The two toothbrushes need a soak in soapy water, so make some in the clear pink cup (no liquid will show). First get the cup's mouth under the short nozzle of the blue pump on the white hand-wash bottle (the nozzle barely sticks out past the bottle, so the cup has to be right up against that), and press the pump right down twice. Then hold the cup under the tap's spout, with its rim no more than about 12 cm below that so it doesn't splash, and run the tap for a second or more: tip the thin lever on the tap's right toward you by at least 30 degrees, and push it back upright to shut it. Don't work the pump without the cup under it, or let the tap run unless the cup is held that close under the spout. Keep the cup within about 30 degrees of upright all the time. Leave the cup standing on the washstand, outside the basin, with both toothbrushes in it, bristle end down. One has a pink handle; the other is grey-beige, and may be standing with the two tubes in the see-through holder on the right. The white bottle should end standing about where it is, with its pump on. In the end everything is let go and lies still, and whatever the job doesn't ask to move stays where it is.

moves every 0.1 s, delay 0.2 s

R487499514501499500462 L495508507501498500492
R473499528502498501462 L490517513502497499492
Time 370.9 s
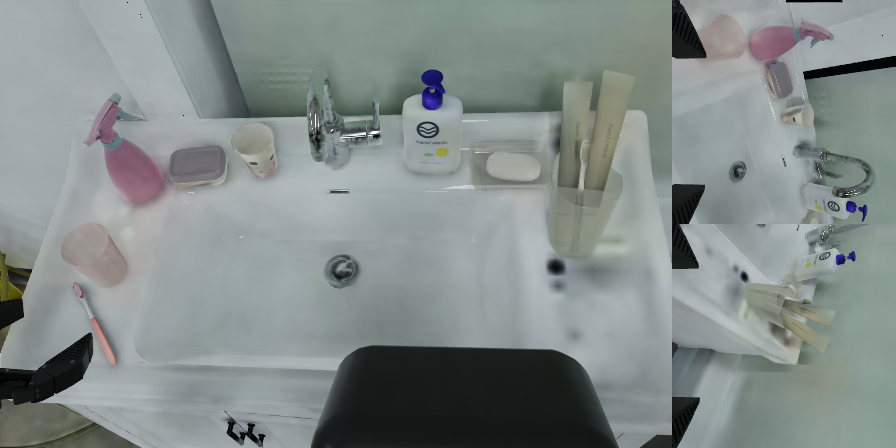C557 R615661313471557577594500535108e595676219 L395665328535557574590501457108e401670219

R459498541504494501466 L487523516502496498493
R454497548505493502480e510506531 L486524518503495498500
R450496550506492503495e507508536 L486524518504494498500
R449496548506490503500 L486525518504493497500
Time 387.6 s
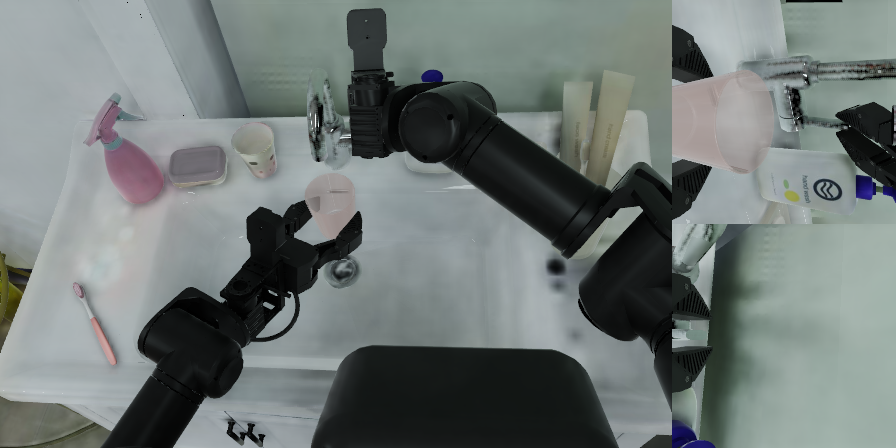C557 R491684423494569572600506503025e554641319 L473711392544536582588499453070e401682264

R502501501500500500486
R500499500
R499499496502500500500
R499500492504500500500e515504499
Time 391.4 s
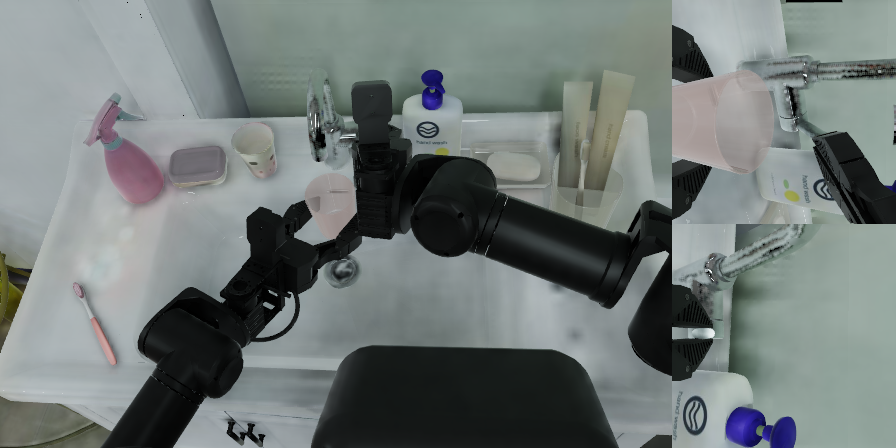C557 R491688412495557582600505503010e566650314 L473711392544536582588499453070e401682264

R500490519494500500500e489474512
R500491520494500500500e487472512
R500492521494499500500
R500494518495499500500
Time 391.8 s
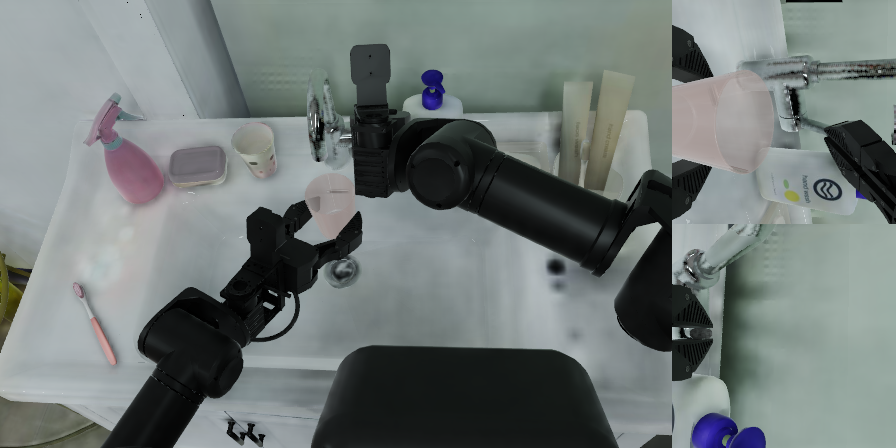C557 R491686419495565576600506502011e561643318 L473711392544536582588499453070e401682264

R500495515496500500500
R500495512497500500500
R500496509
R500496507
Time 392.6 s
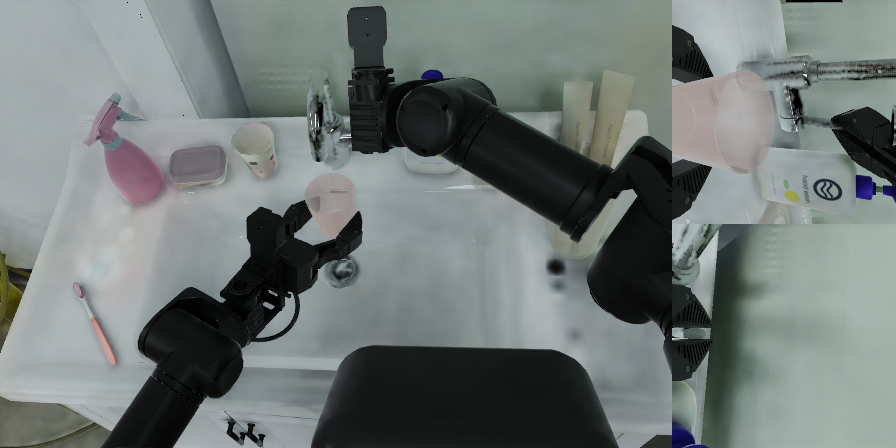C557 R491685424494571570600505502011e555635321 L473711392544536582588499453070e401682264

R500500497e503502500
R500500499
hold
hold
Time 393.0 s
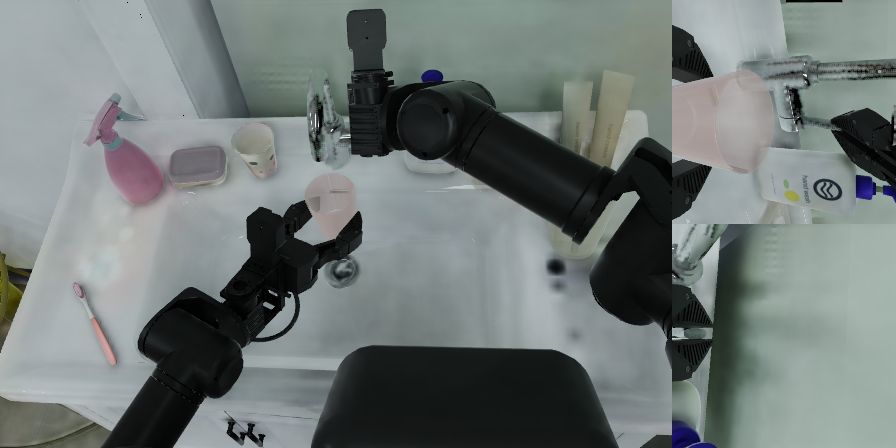C557 R491685423495571570600505502011e555635320 L473711392544536582588499453070e401682264

R500499501
R500499503
R500499504
R500499504
R500499504
R500498504
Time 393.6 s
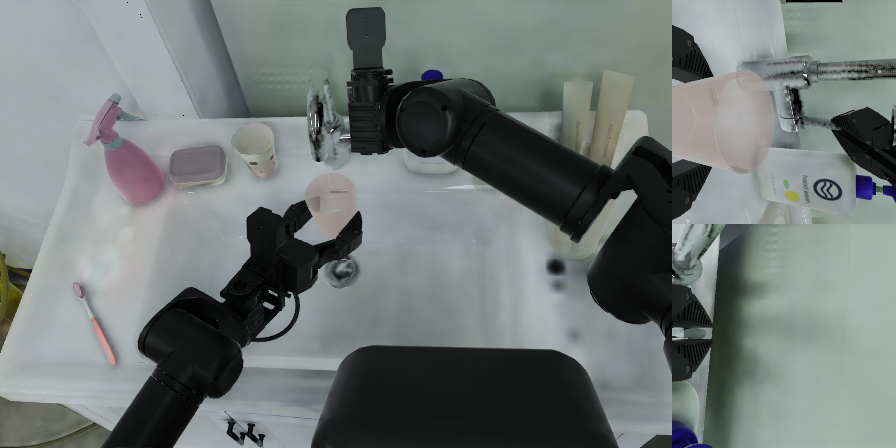C557 R491685423495571570600505502011e555635321 L473711392544536582588499453070e401682264

R500498503e502494502
R500498502e503494501
R500498502
R500498502
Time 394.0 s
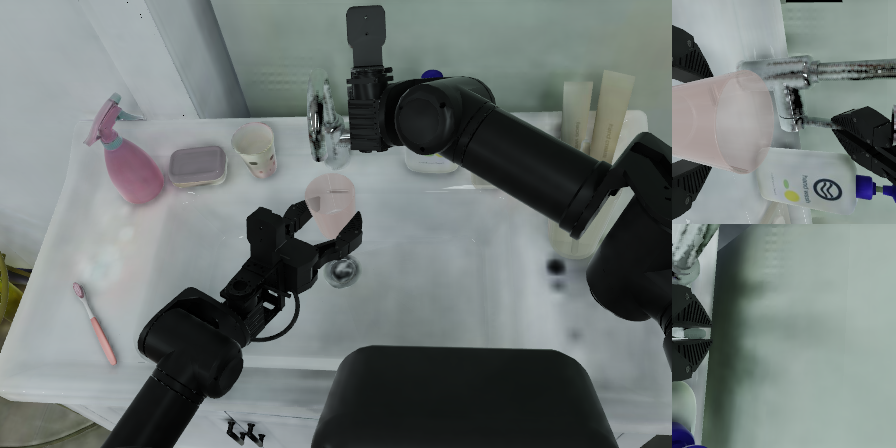C557 R491685424495572570600505502011e554634321 L473711392544536582588499453070e401682264

R500498502
R500499502
R500499502
R500499501
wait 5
R500499500500500501514 L482497496500498500490
R499499499500500501512 L465494492500496500490
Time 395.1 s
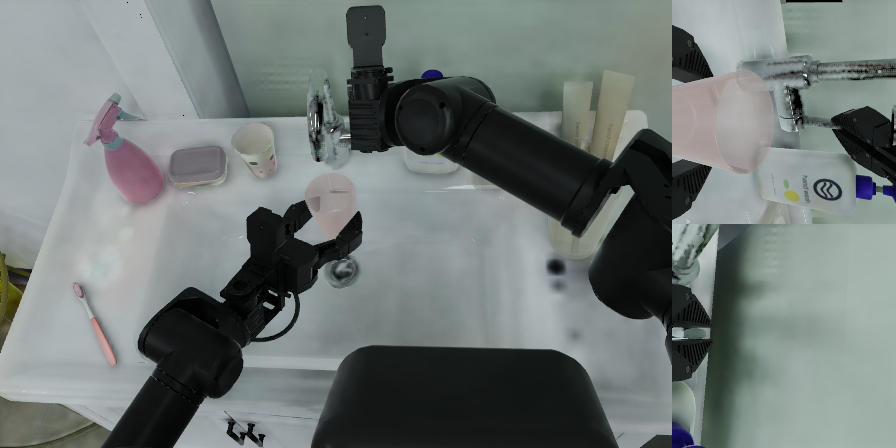C557 R491685424495571570600505502011e555633321 L473711392544536582588499453070e400681262

R500490488500500500510 L446491493500493500490
R502482477 L439489494500492500490
R503481468 L433490497500491501490
R506484464499499502500 L433491499500491501490e490490474
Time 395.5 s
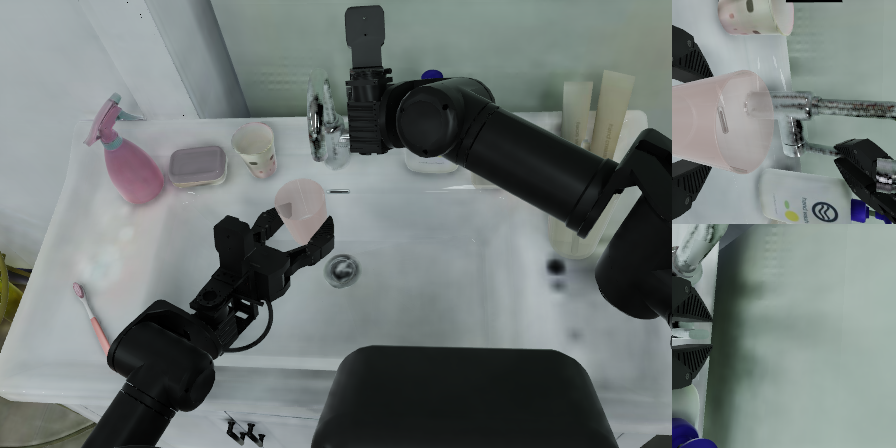C557 R491681420495571570600504502022e560634321 L455708388538536585592498460070e394677255

R522490460499499503500 L433491500501491501490e495493475
R536494459499499503500 L432491500501490500490
R548500461498500502521 L432493501500490500490
R551501464498500502521 L431494502500490500490
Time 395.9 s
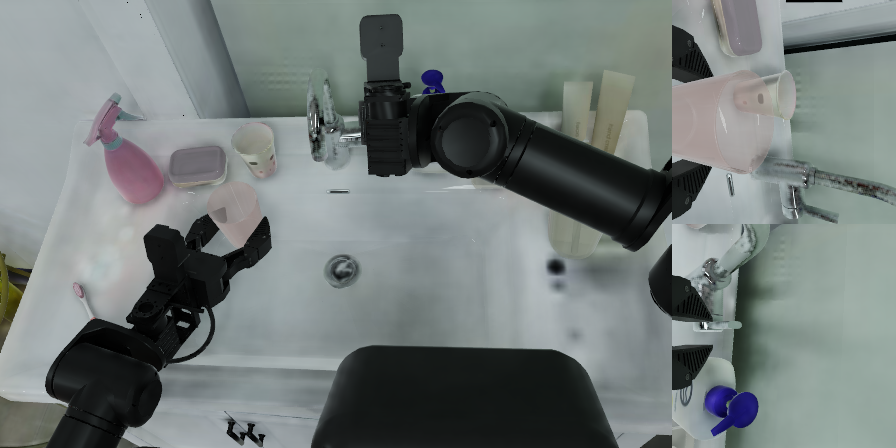C557 R500676405493571570600507504022e575638317 L428704387527536589596499472070e390672246

R554501467498501501516 L431494502500490501490
R555502468497501500506 L431495502500490501490
R555502468 L432497502500490500490e504503495
R556502469498501500500 L431499503500489500490e506506499
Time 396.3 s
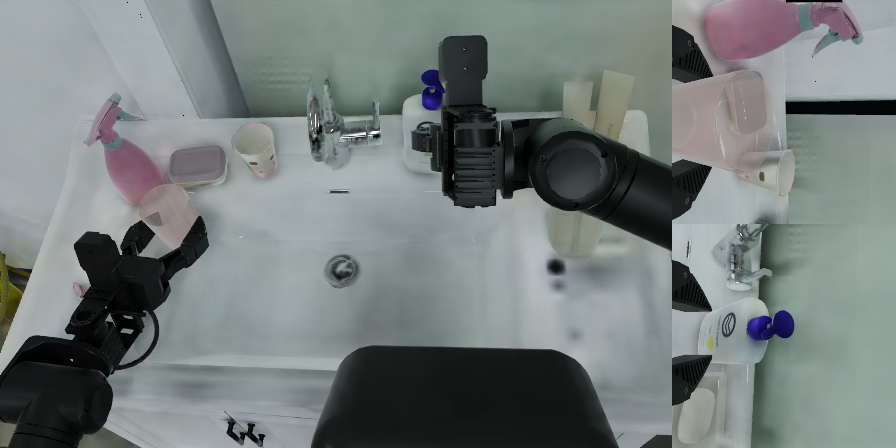C557 R521675392492572569600508503043e597641307 L402702386514536592599499485070e388669242

R556504469497502500500 L438506503500489500490
R556504469497502499500 L446512503500490500490
R557506471497503498500 L468519501500494500490
R558508472497503498500 L485521501500497500490
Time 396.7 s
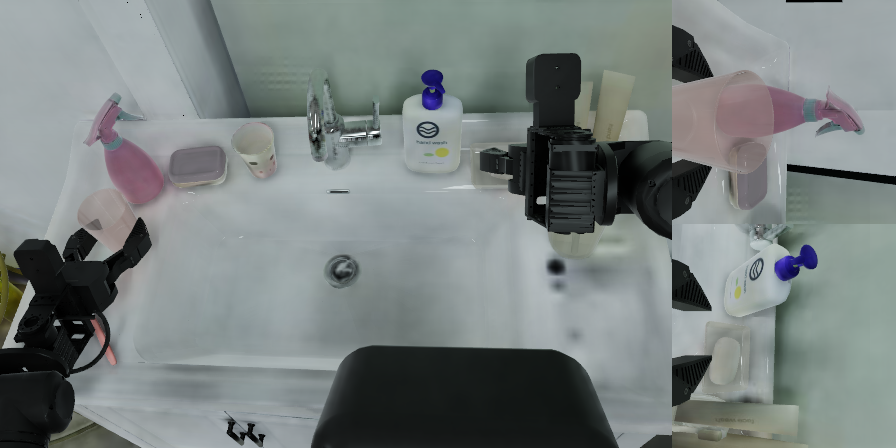C557 R543676381493574567600508501043e615638293 L378704386502536593600499499070e390670242

R548514482497503497500 L498518500
R540518492497504496500e510499480 L500513500
R521513498498503497500e502504492 L500506500500500500527
R509506499 L500503500500500500527
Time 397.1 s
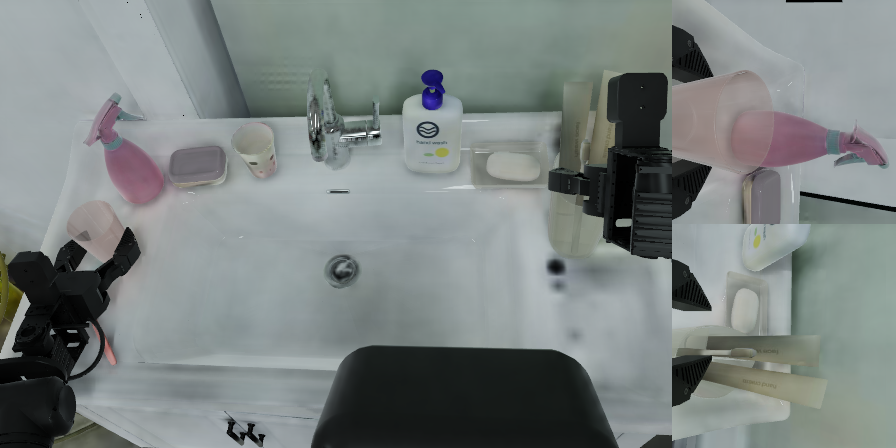C557 R560679375497576565600505498043e626634281 L374710386499536593600499501070e391672243

R502501499 L500501500500500500523
L501502499500500499510
L501502499
hold
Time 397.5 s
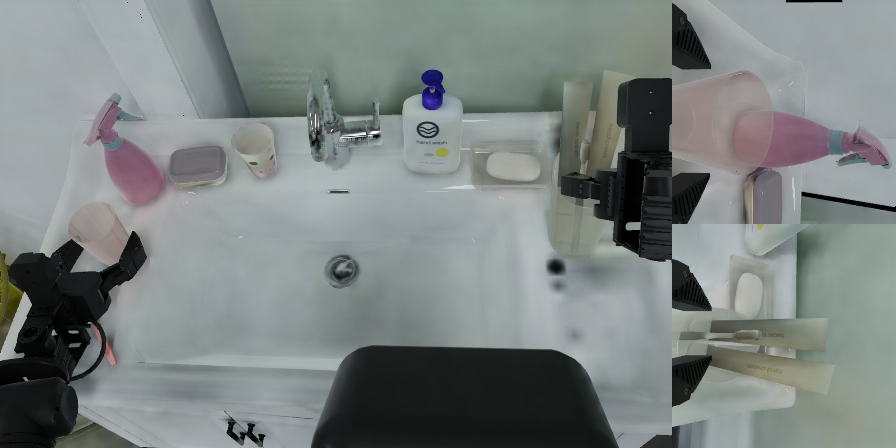C557 R564681375500576565600504496043e626634279 L374711387499536593600499501096e391672243

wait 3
L500500499
L499490485
L499481471
L497472464498499501500
L497468463496498500500e502486463
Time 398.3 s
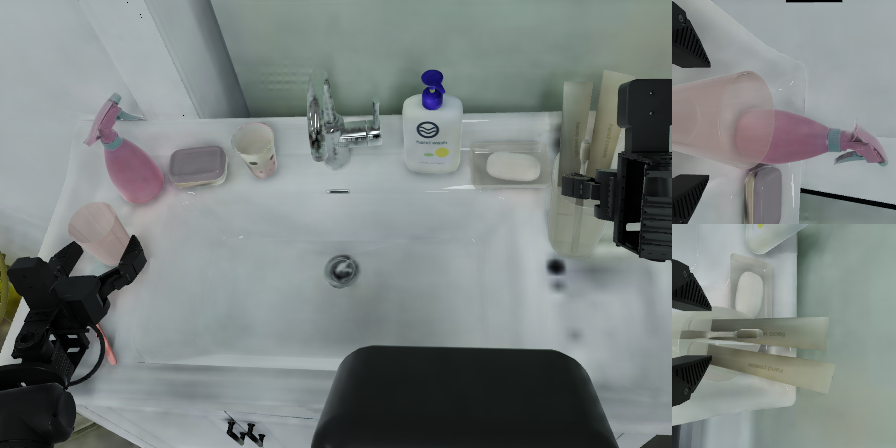C557 R564682375500576564600503496043e626634279 L375708381500536593600498501096e391671238

L499465464489495498500e498483471
L500466464482492496500
L502469469480492497500
L500477473479491497500
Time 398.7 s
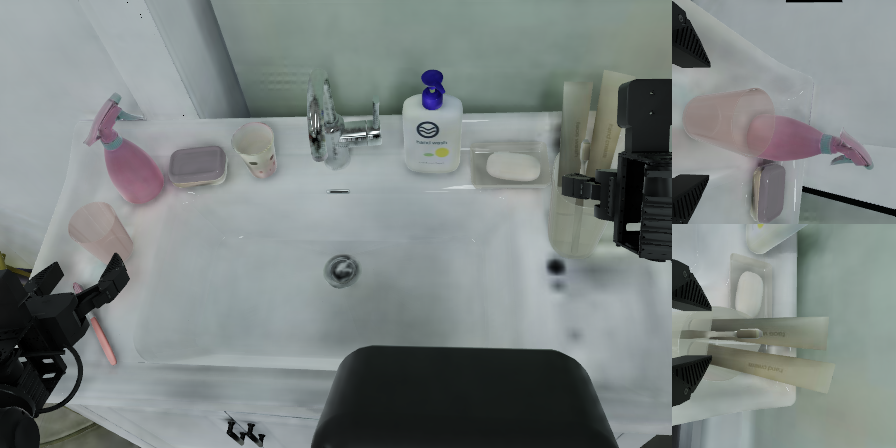C557 R564682375500576564600503496043e626634279 L375699367496549587599493508096e391666228

L500484477479491497500
L499486480479491497500
L497493480479490496460
L497498478477490495460
